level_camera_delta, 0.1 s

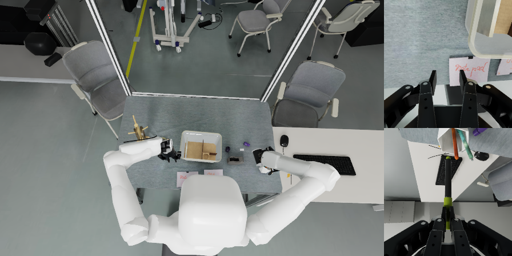R 506 1014 366, 77 61 18, -19 -5 98, 8. L -93 1141 398, 14 99 -8, 99 -14 0, 41. Camera 1291, 2 88 48, 100 -2 0

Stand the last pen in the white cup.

R513520502501501494492 L512522492499500501499
